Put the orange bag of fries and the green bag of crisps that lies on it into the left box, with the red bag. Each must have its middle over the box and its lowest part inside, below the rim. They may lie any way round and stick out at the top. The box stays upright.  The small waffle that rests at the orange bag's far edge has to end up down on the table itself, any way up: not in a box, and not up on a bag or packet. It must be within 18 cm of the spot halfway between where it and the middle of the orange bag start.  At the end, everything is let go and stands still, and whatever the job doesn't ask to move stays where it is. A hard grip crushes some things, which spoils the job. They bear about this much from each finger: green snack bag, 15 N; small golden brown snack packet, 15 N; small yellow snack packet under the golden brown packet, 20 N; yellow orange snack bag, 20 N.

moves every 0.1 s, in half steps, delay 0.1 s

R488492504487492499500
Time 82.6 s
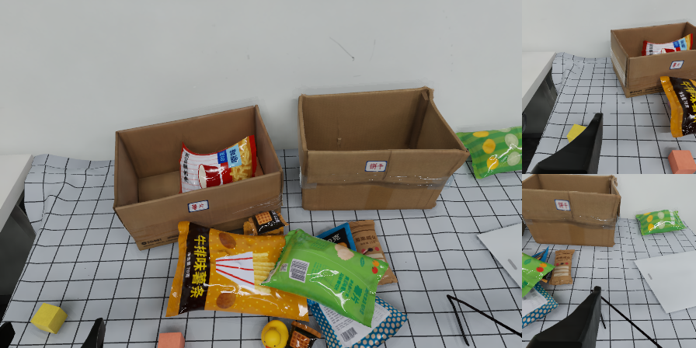C546 R592612299510538592599491493100 L436610301498538592600502502101

R476484505474484499500
R465474510466478497500
R462472515463474497500
R458478521463472497500
R458480523463472500500
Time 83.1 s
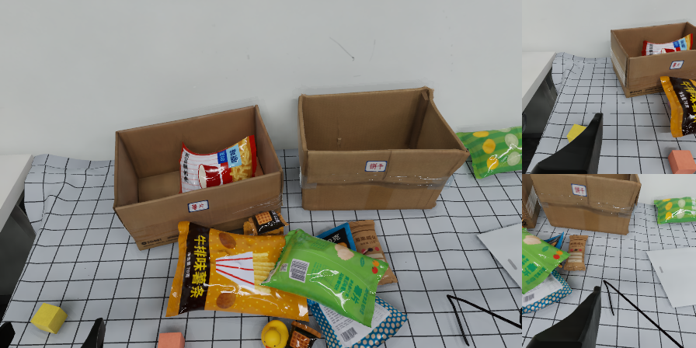C546 R587608301500554584599490506100 L436611301498538592600502502101

R454484528464470501500
R452486532464468501500
R451490538467466502500
R449492542468466503500
R444498543469464505500
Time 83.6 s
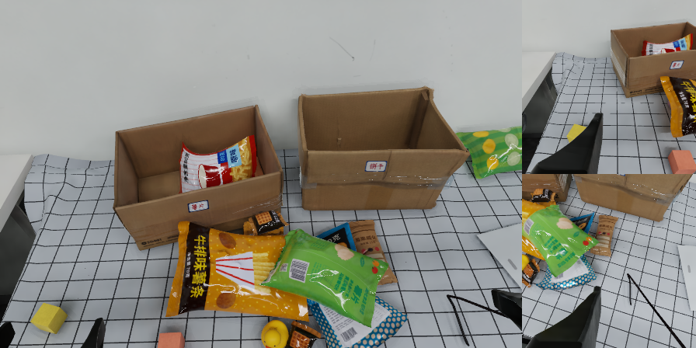C546 R578604307484573566596495528100 L436611301498538592600502502101

R441502545467464506500
R440508546469464508500
R436512549470464510500
R435518550471462511500
R433524551472462513500
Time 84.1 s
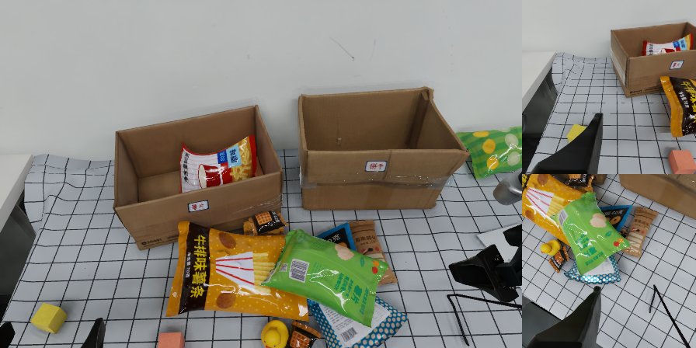C546 R567605318467584542586508550100 L436611301498538592600502502101

R434528548475462516500
R432532547475464516500
R450524529484474512500
R449530525484474512500
R444536528482472516500
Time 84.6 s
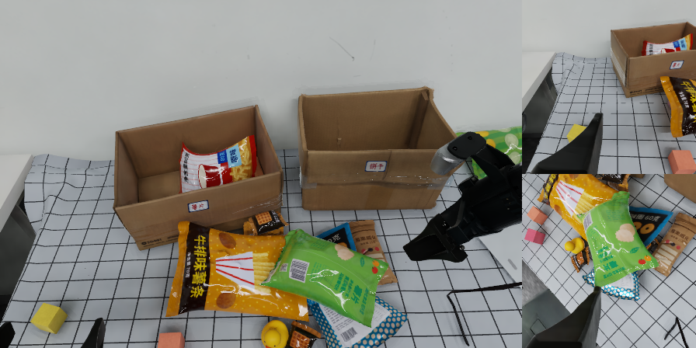C546 R556611328453586520572524565100 L436611301498538592600502502101

R452532525485476513500
R450536524485476516500
R451538521485474516500
R450538519486474518500
R455536513487478517500
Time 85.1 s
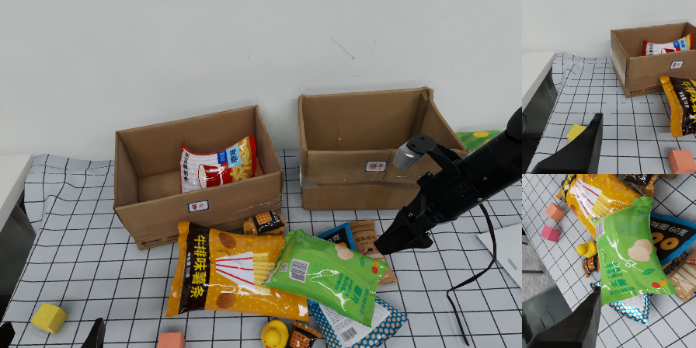C546 R547619335444583503559537572100 L436611301498538592600502502101

R463528510491482514500
R469522505491486511500
R474518502493488510500
R478514501494490509500
R480512500494490509500
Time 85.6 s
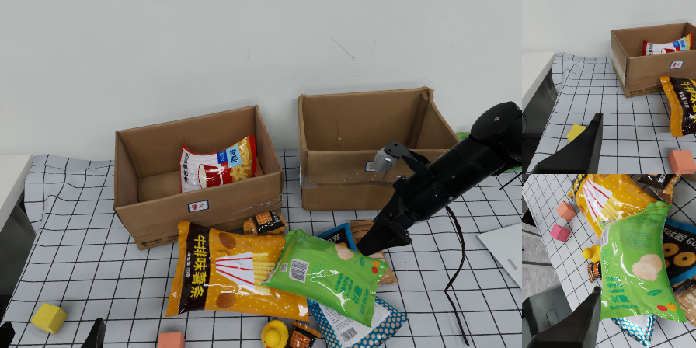C546 R541625338438578494549545574100 L436611301498538592600502502101

R480510500495490506500
R480510500495490506500
R482510499495492506500
R485508496495494506500
R489504495496494505500
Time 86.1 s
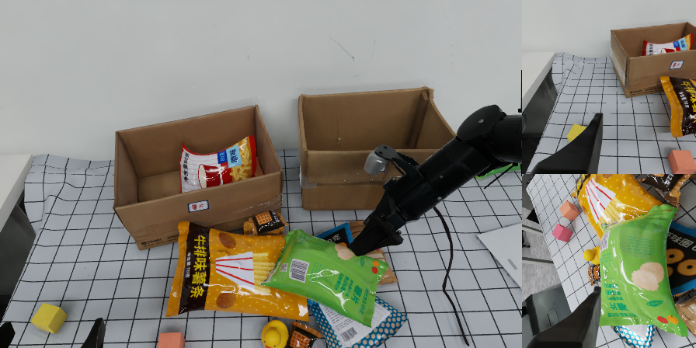C546 R539628339436577490545548575100 L436611301498538592600502502101

R491500494496496505500
R493498493498496504500
R493498493498496504500
R493498493498496504500
R494498495
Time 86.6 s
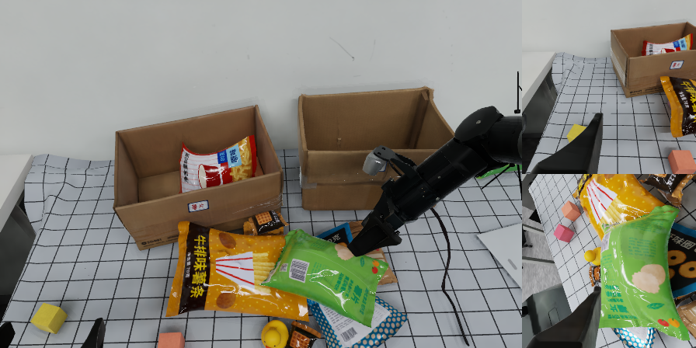C546 R538628339436576489544549575100 L436611301498538592600502502101

R495500496
hold
hold
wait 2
R484516495
R465532489502498499500
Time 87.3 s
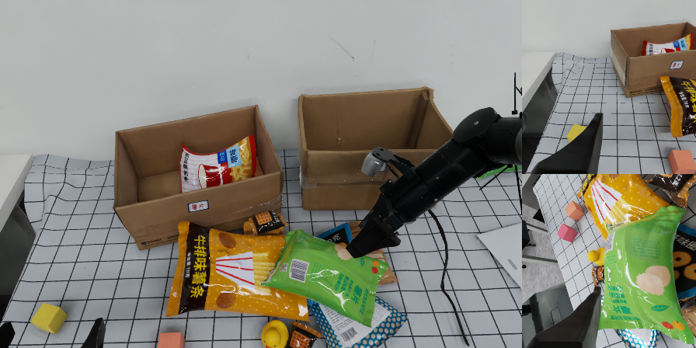C546 R537628339435575487542550576100 L436611301498538592600502502101

R454546484
R452554485
R459554488
R467548492
R476540495
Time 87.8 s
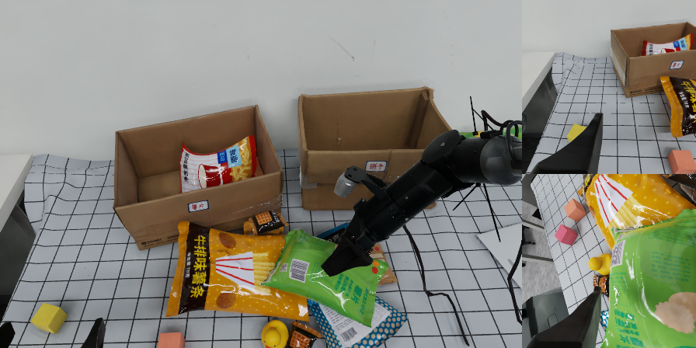C546 R528636335435575486541550577100 L436611301498538592600502502101

R480532497
R485528496
R488526497
R493520497
R493518497
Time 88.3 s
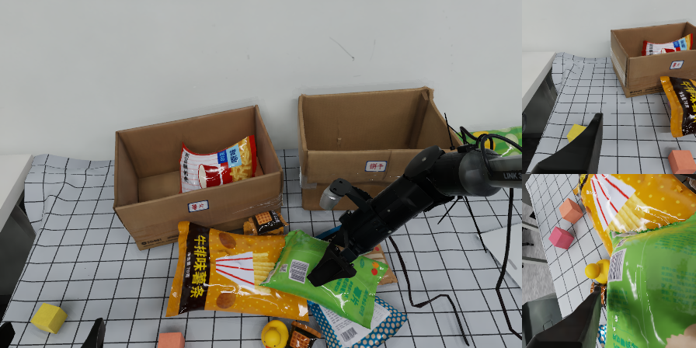C546 R523642335435575487541550577100 L436611301498538592600502502101

R495518496
R493520497
R493522497
R496518498
R500512500
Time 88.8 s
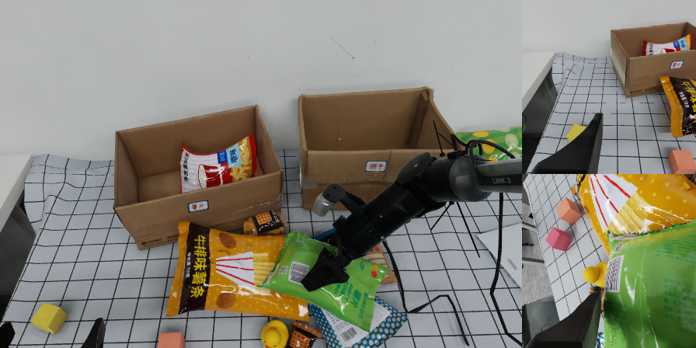C546 R521644334435575487541550577100 L436611301498538592600502502101

R503508500
R504506499
R504506499
R504504499
hold
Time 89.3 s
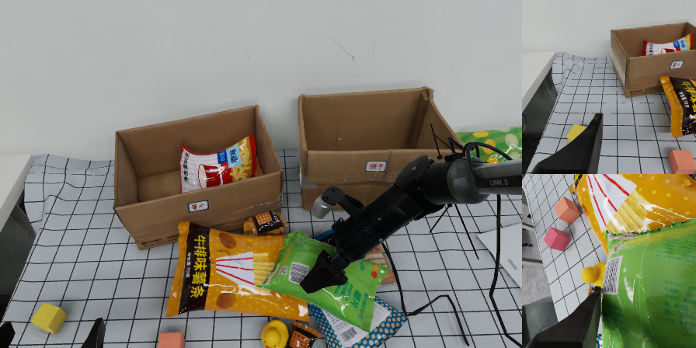C546 R521645334435575487542549576100 L436611301498538592600502502101

hold
R501500502502500499495
R501500502502500499495
R501500502500500500495
R501500502500500500495
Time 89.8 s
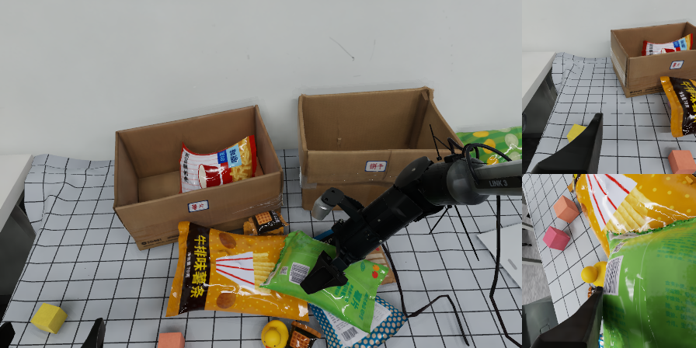C546 R521646333435575487542549576097 L436611301498538592600502502101

R500498500500500500495
R500498500500498500495
R500498500500498500495
R500498500500498500495
R500498500500498500508
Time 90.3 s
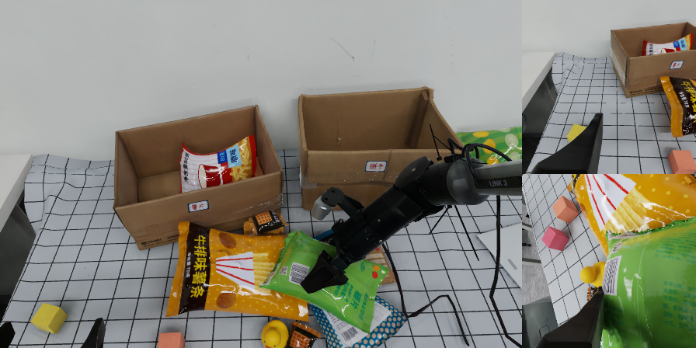C546 R521646334435575487542549576094 L436611301498538592600502502101

hold
hold
hold
hold
hold
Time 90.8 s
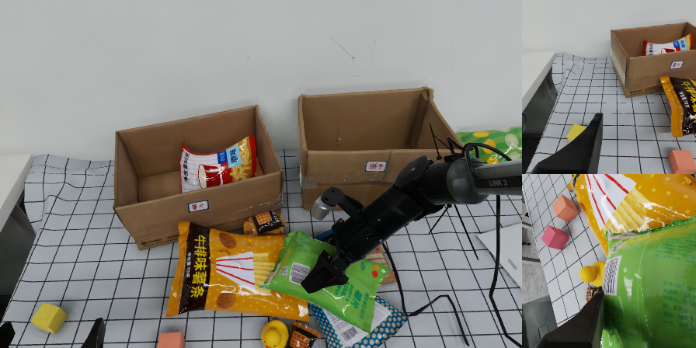C546 R521646334436576487542548577093 L436611301498538592600502502101

R498498497
R496498495
R496498495
R498498497
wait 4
R500494497
R500490497
R500486497
R500482497
R502480499
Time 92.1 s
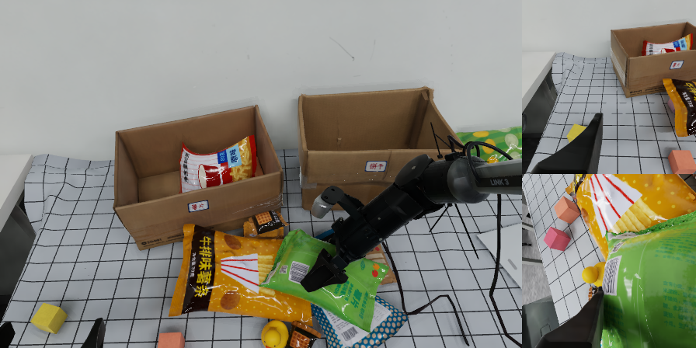C546 R521644334436575487542549576093 L436611301498538592600502502101

R502478499
R502482499
R500488500
R501492502
R500494503
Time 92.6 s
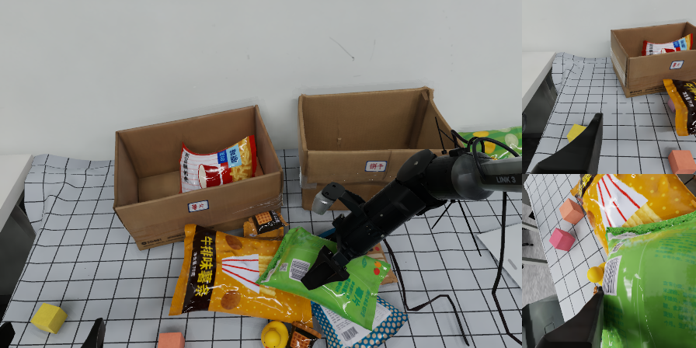C546 R521642333436575487542550576093 L436611301498538592600502502101

R500494503
R500494503
R500494503
R500496503
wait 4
R500478500506502501500
R500454500511502505500
R504442499516504491500
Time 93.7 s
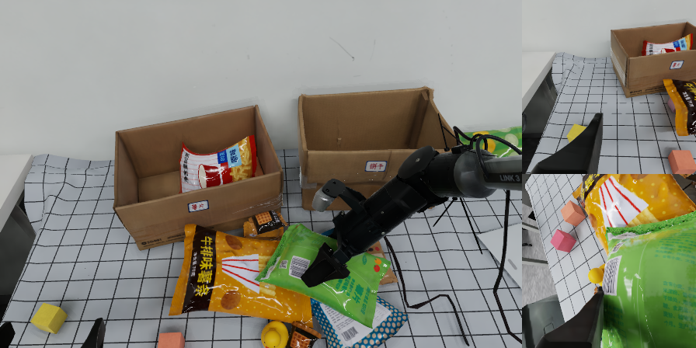C546 R521639334435575488542548577093 L436611301498538592600502502101

R507444500515506477500
R510454500517512465500
R512462503519516462500
R517464513521522465500
R520464518524526468500
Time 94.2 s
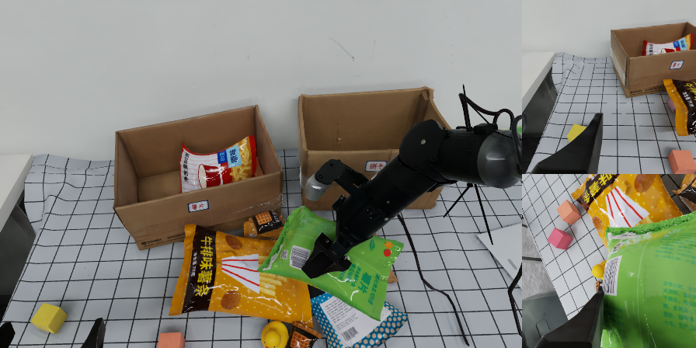C546 R522627332449586499551531580093 L436611301498538592600502502101

R525466521526530471500
R529468523528532474500
R535474521528534477500
R537478520528534480500
R540480521528536484500 L511476509489502491495
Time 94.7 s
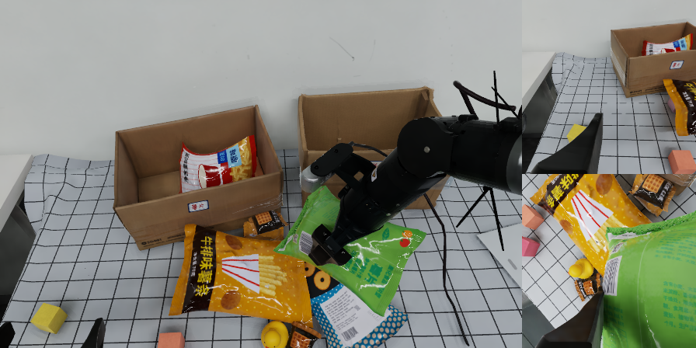C546 R528619334470593521570506572093 L436611301498538592600502502101

R542480524529536486500 L522452521477506482495
R542482524530534490500 L533434535469506478495
R542482524531532495500 L538432546467506475495
R527488520523522498500 L530456535474504482495
R524488520523520501500 L532466541474500484495
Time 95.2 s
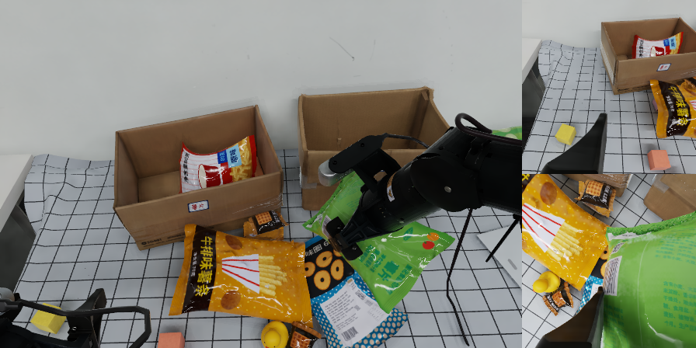C546 R537615337487589543584487552093 L440600306505552585600492499093

R526486518525520504500 L536470550471498484495
R525488517524518505500 L532470551473496487495
R525486517523518508500 L535476559476496490500
R525486517523516508500 L540484562473496493500
R525486517524516510500 L547486568473496493500
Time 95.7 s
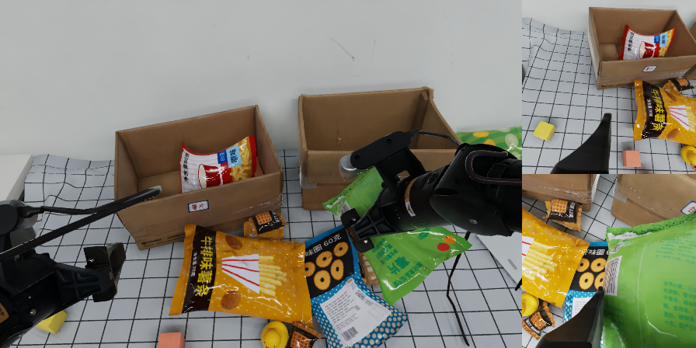C546 R543612339495582557591481537093 L447594316511566574598482502086

R526486516524516512500 L549494568474494494500
R526484516522516514500 L552502568475492496500
R525484514522514516500 L554508567476492498500
R515490511515508511500 L554514564477492499500
R506496508507504507500 L557522562478492501500
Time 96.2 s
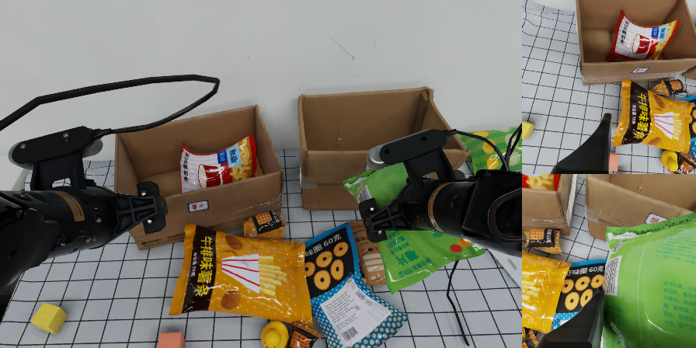C546 R550609342498572569596482521093 L457594330511579560597480509086

R498502504 L558524559481492501500
R497504502 L560530555482492503500
R497504502 L562534551484492505500
R497504502 L562538549484490505500
R497504502 L562542544485490506500
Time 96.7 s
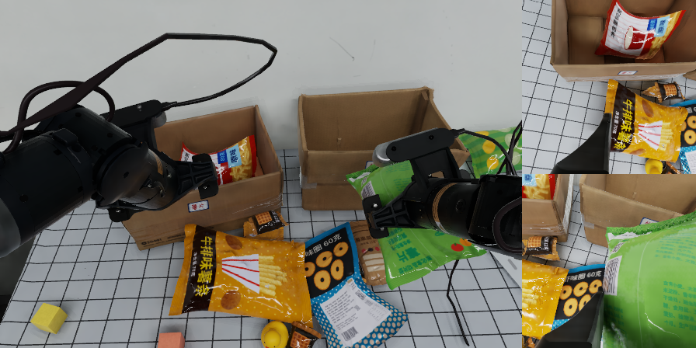C546 R550609342498571571597483519094 L470599342507586550597483517086

R497504500 L562546541487490507500
L560548538487490507500
L559552534490490507500
L561554530491490509500
L560556525491490509500
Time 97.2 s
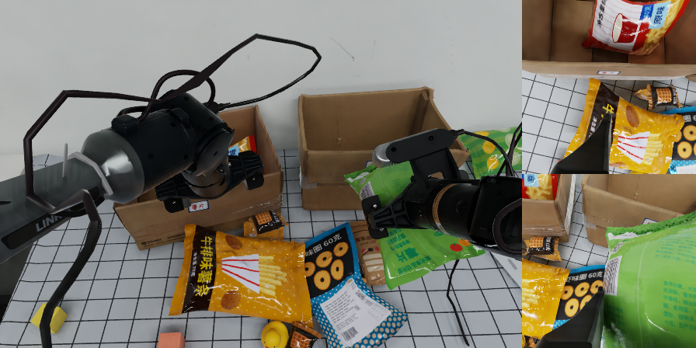C546 R550609342497570571597484520094 L482609351501591542596488524086

L558560522493490510500
L557562518493490510500
L553558516494490509500
L537542510496492508500
L529534506497494507500
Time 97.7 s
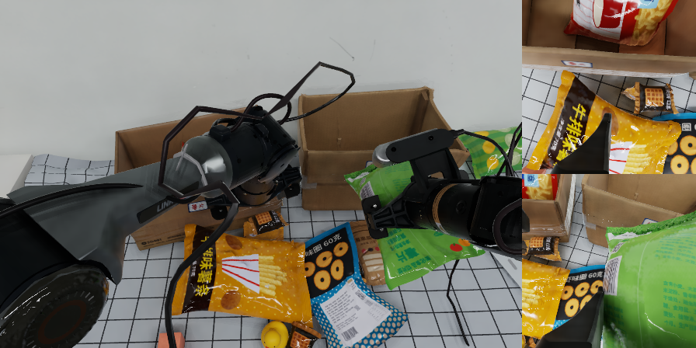C546 R550609342497570571597484520094 L494622356493593537595495530086

L527530503499494506500
L526530501499494506500
L523528501499496506500
L518522501499496506500
L516518501499498506500
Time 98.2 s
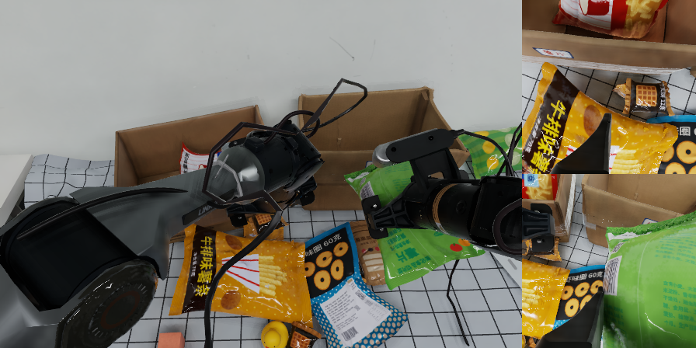C546 R550609342497570571597484520094 L499628357490593536594497533086

L513514501
L513514501499498506500
L513514501
L512514499
L509510499
